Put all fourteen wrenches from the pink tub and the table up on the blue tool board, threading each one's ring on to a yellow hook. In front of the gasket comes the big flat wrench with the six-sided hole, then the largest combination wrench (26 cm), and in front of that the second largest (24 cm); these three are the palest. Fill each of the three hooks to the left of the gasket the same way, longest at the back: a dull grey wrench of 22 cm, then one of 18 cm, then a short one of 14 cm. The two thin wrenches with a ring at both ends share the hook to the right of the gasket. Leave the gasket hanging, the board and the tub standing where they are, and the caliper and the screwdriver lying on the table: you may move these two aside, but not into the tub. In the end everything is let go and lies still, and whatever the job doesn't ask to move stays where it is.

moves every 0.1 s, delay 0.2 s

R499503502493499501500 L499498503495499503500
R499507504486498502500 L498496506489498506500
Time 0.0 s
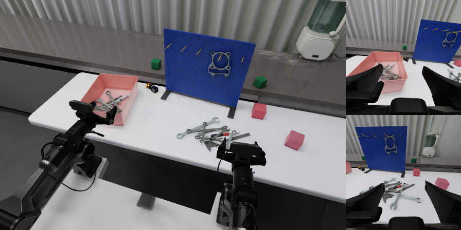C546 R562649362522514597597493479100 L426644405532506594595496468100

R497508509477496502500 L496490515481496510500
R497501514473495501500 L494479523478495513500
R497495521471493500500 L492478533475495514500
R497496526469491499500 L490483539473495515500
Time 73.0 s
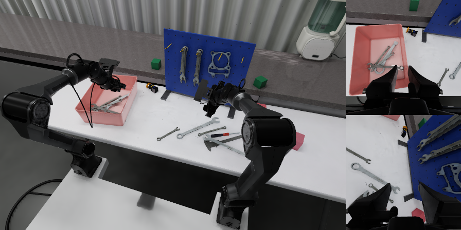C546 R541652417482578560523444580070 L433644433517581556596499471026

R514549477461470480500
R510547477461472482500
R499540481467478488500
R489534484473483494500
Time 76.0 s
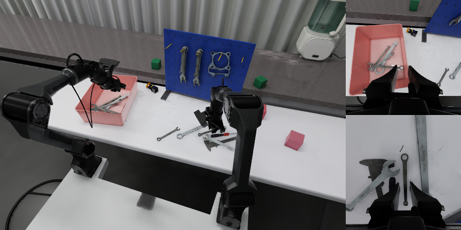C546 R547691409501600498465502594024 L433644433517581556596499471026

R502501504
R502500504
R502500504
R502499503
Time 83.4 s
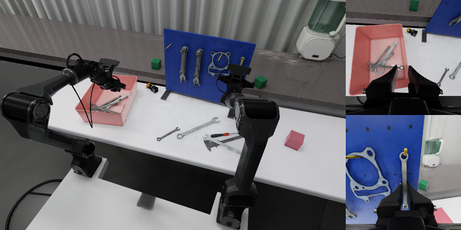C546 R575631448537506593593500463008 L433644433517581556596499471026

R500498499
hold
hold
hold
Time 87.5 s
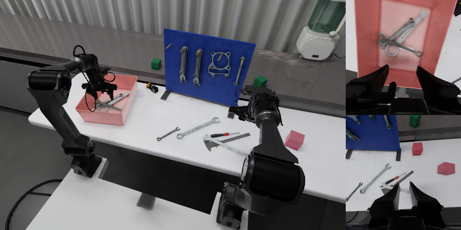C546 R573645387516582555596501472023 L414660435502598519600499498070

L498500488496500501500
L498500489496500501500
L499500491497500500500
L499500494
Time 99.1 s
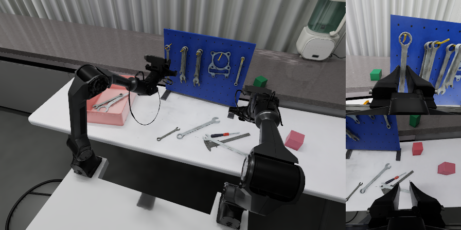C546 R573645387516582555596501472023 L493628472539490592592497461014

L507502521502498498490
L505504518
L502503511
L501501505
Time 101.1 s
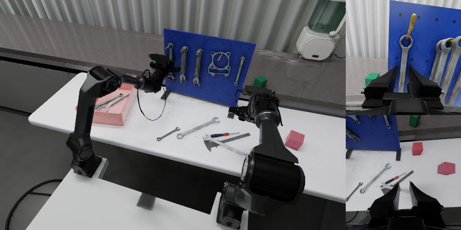C546 R573645387516582555596501472023 L494629480535487593593496464029

L483508455495505514500
L469512452492508527500
L459518450489511537500
L447525449487513545507
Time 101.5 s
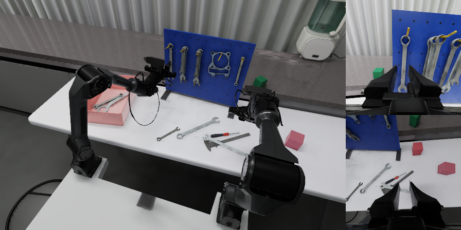C546 R573645387516582555596501472023 L487630467539496592592505461029

L438531450487513549507
L432536452488513550507
L430539453487513549500
L429541455486513548506
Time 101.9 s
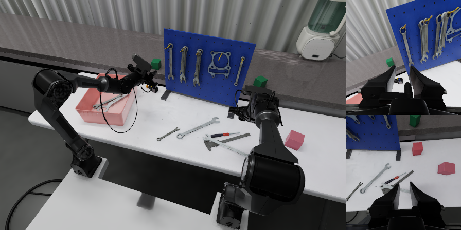C546 R573645387516582555596501472023 L468631450546526585574542447036

L428543456484512547500
L426546458479511546505
L425549458474510545500
L427553457464511542500
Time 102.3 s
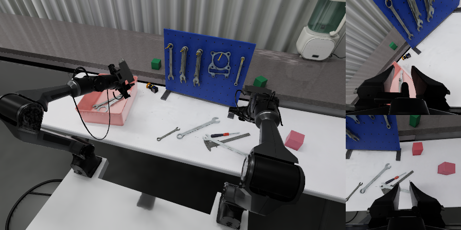C546 R573645387516582555596501472023 L444637436535554576538566435043

L430553457457512538500
L439552458450513530500
L448554459444513523500
L464553468449511514500
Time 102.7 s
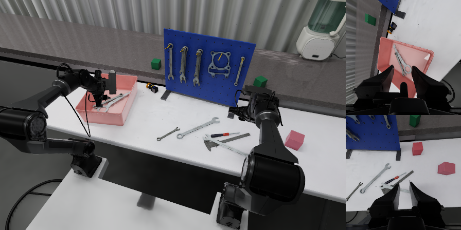C546 R573645387516582555596501472023 L420648425510585551502551414044

L475550476456509508500
L488548480467505503500
L495547480475502500500
L500544477479500499500
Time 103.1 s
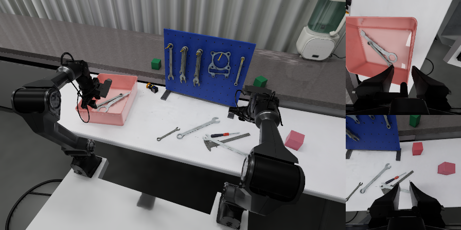C546 R573645387516582555596501472023 L409659421500598518488517402044

L502544474481499499500
L503536474481499498500
L503528475482499498500
L503522475483499498500
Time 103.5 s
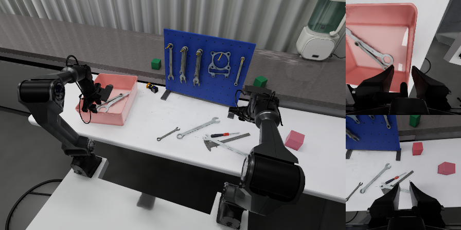C546 R573645387516582555596501472023 L408667421500599513487513402044

L503520475483498498500
L503520474483498498500
L503516477485498498500
L502510482489499499500
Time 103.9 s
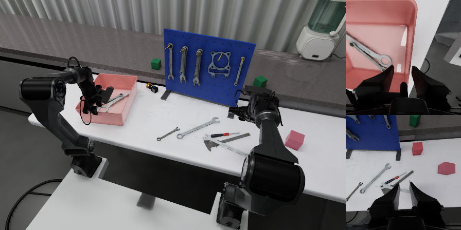C546 R573645387516582555596501472023 L408670420500600509487509401044

L502504487493499499500
L502502492496499499500
L501500496
L501500498
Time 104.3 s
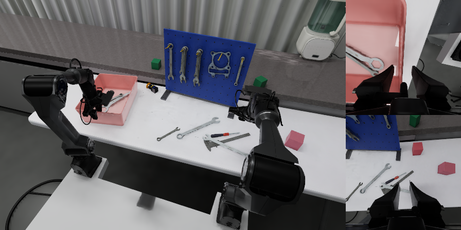C546 R573645387516582555596501472023 L409672416501600500487500401044

hold
hold
hold
L500500500500500500460
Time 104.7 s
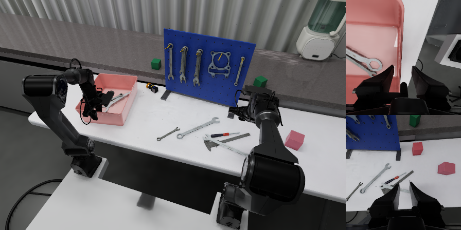C546 R573645387516582555596501472023 L409672416501600499488500401044

L500500500500500500460
L500500500500500500470
L500500499500500500490
hold
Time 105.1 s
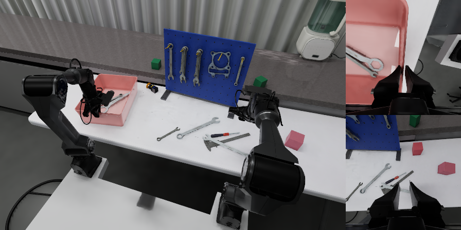C546 R573645387516582555596501472023 L409672416501600500488500401005

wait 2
L500500508499502500496
L501500517500504500496
L501500516500504500496
L501500511500503500496
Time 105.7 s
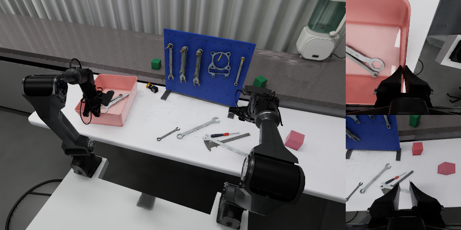C546 R573645387516582555596501472023 L409672417501600500488500401005

L501500506
L501500504
L501500504
L501500504
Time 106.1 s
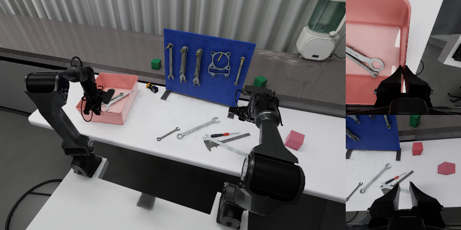C546 R573645387516582555596501472023 L409672419501600500488500401005

L501500503
hold
hold
hold
hold
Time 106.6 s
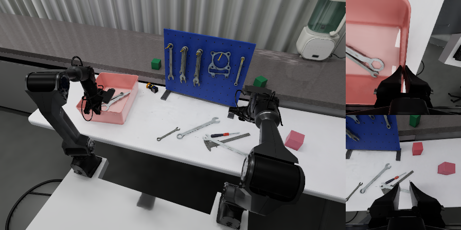C546 R573645387516582555596501472023 L409672420501600500487500401005

L500500494
L500500488500499500496
L499500488
L500501489
L499501490
L499500491
L499500491
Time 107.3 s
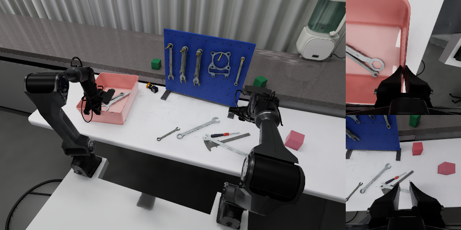C546 R573645387516582555596501472023 L409672420501600501487502401005

L499500491
L499500492
L499501494
L499501495
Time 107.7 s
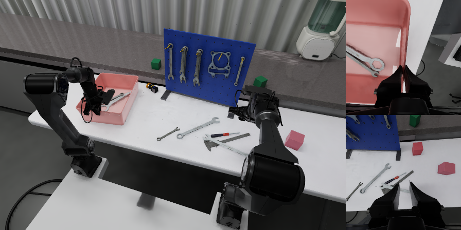C546 R573645387516582555596501472023 L409672419502600502487502401005

L499501496
L499501497
L499501497
L499501497
L499501497
L500501497
L500500497
L500500498
L500500498
L500501498
hold
R491498500497491496505 L500500499499500500538
R481497500495482492505 L500500499499500500538
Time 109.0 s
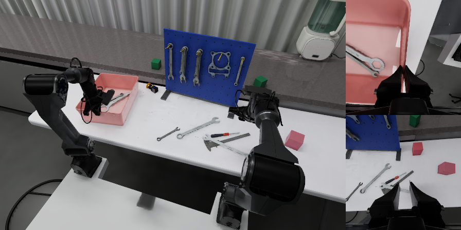C546 R573645387516582555596501472023 L409672418502600501487502401005

R466499504492467487510 L500500504502500500527
R457500507490457484508 L499499513506500501507
R449506510488450482512 L500484516508498501500
R445512511486448482509 L501470514507497501500
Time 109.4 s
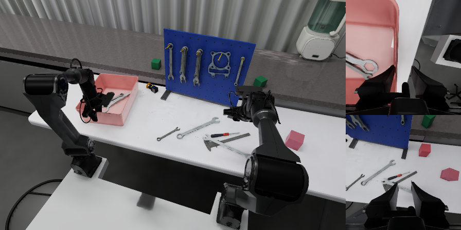C546 R564645389508584554600490500035 L409673413502600494487494401041

R443517510485447482513 L505455526512489500511
R443520509485447483509 L509446537517482499511
R444523508485446483513 L512460559515476499516
R444524508486446483509 L514476575510473498511
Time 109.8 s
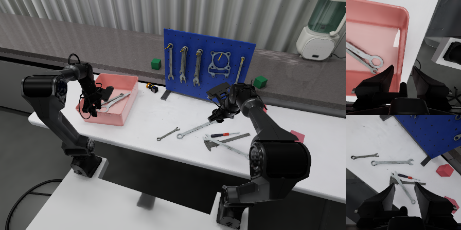C546 R545650394495591542579478558051 L410663419501600502498502400051

R443526507487445483513 L515495585506472497514
R442526506487444484509 L514505588504471497509
R442526506489444485506 L512511583505472497505
R442525505490443485500 L511513578506474497500
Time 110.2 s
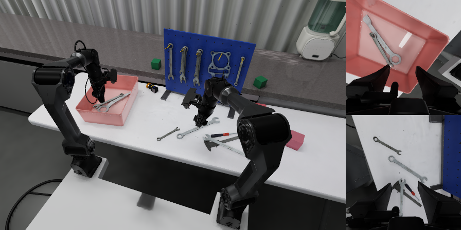C546 R524660399491597525527479594068 L414661443502600505529505404069

R443522505492446487500 L508509562507480498500
R445519505494448488500 L507503549508485498500
R457511503496458491500 L505492531508492499500
R467504502498467494500 L504484520509497499500
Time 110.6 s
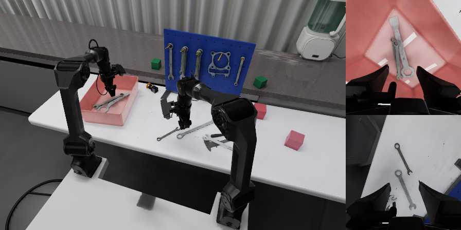C546 R502672405492599513466486593069 L415672462502600503553502415070

R485495497498481496500 L504479514509500500500
R499489495498491497500 L504477512509500500500
R506485492498497498500 L504477512509500500500
R508484491498498498500 L503477512509501500500
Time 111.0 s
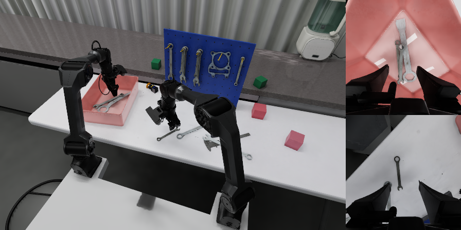C546 R491677407493599511441487580069 L415674464502600503556502417070

R508484491498498498500 L502479510508501500500
R508484491498498498500 L501484508506501500500
R506485492 L501491505504501500500
R505488495 L500497502
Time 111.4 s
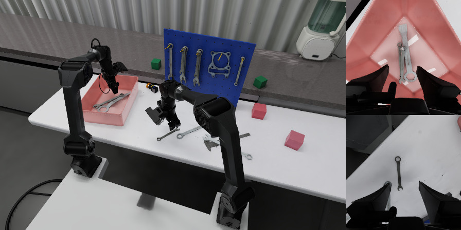C546 R492676406494599509440489579069 L416669467502600509556506417070

R503493498
R502498499
hold
hold
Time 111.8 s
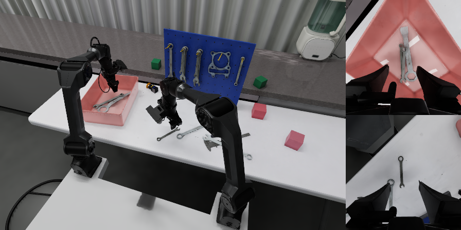C546 R493673405494599508440490579069 L416668467502599510556507417070

hold
hold
hold
L497508495501495499488
L494515491502491498488
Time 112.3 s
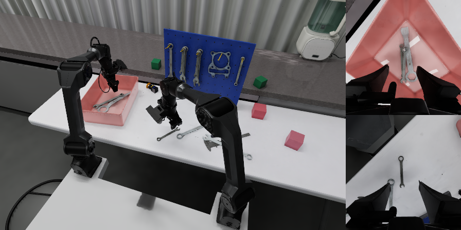C546 R493673405494599509439490579069 L416668467502599511556508417070

L490524482501485497473
L487531476500482496478
L486534475500482496488
L488535477500484496500
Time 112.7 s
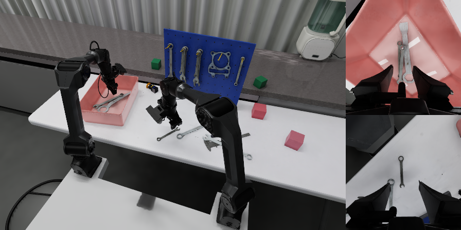C546 R493673405494599509439490579069 L414674462502599512563508423039

L493531486500488497500
L498527493500492497500
L500521497499495497500
L501520496497496497500
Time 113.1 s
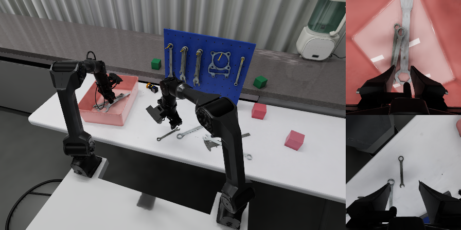C546 R493673405494599509439490579069 L410684455502599512572507431037

L506518491495497496500
L512516486493497494500
L517511483492495490500
L520508481491494486500
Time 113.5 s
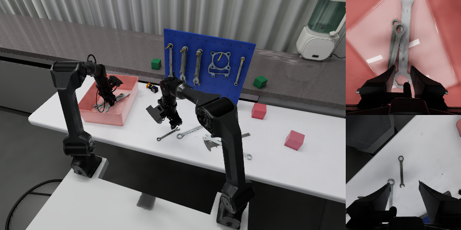C546 R493673405494599509440490579069 L411687454504599511574504433037

L523505480491493483500
L524504479490493482500
L525504477490494482500
L526503475489496482500
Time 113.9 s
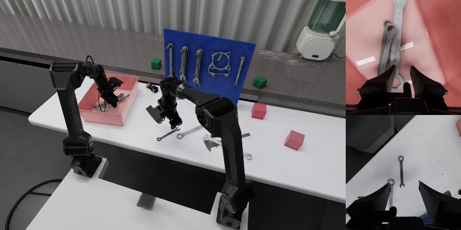C546 R493673405494599509440490579069 L417687451517598508578492437037

L516493482491499488500
L505481492494501494500
L497473510502510501517
L494469524508519507517
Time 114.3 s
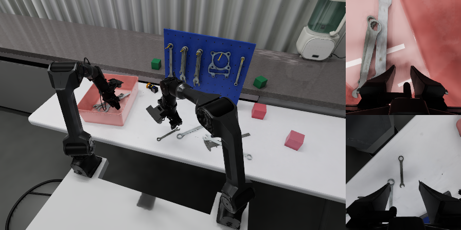C546 R493673405494599509440490579069 L421685446528596502576479439037

L494469533512526511526
L496470535514530512518
L499475531512527510509
L501481526510522508500
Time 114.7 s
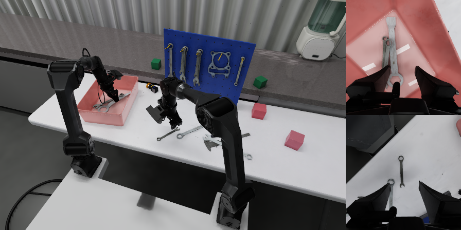C546 R493673405494599509440490579069 L419674457519598511560498420069

L502491515505513504500
L503499506501506501500
L503503502
L503504501
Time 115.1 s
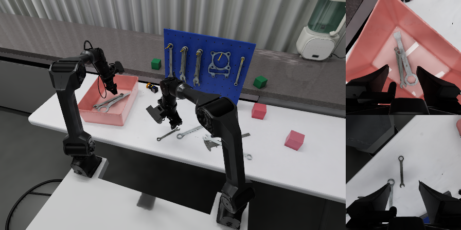C546 R493673405494599508440490579069 L418668463514597518544510411070

L503504501
L503504501
L502503501
L502501500
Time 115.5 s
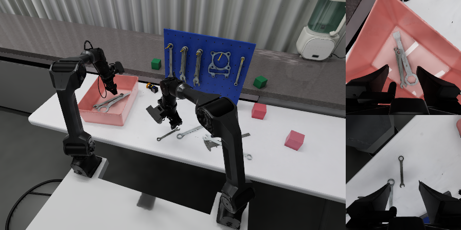C546 R493673405494599508440490579069 L418669463514598517543509410070

hold
hold
hold
L495507498502491503486
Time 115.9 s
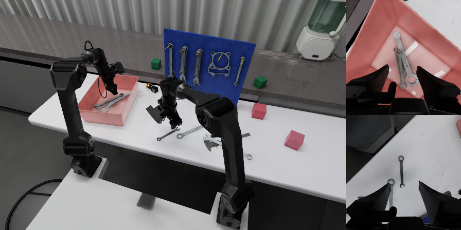C546 R493673405494599508440490579069 L418669464514598516543509410070

L489514496504483506486
L485523491505474509473
L481527488506470511480
L484528489506473510490
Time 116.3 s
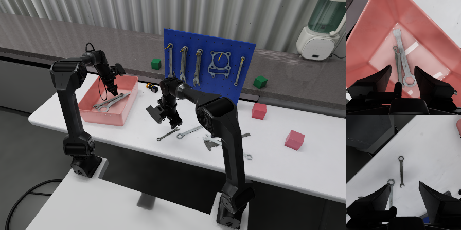C546 R493673405494599508440490579069 L417673462508598519555511417048

L487527491506478508500
L492524497505488505500
L495523501504495503500
L496522500502499503500
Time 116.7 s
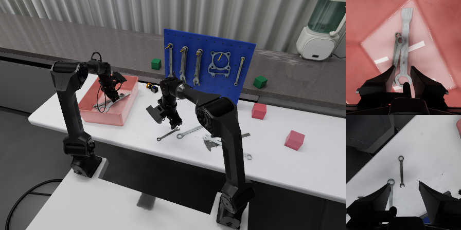C546 R493673405494599508440490579069 L414682457495597522575519436038

L496522497500500503500
L495515497
L495509499
L496505500501502502500
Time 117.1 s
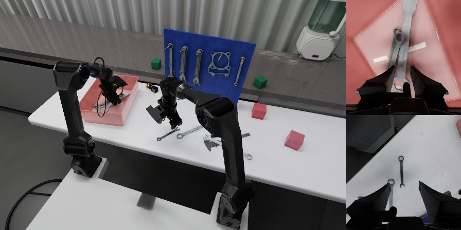C546 R493673405494599508440490579069 L414688457494597522576519438038

L496504500501502502500
L496504500500502502500
L496504500
L497502500
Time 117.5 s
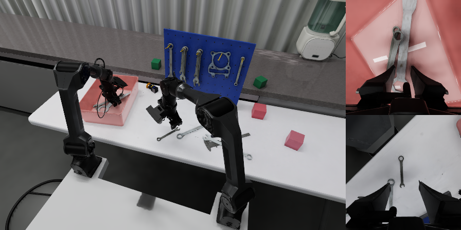C546 R493673405494599508440490579069 L413689457493597523576520438038

L498501500
hold
hold
hold
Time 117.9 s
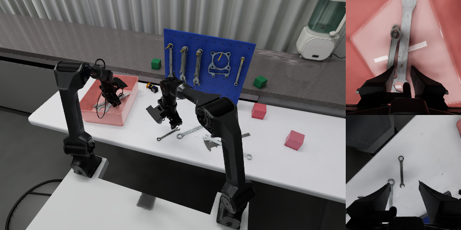C546 R493673405494599508440490579069 L413689457493597522575520437038

R507491500503510503500 L499500500500500500463
R514482500505520506500 L499500500500500500463
R531472497506535510500 L500500500500500500477
R543466495507545512500 L500500499500500500480
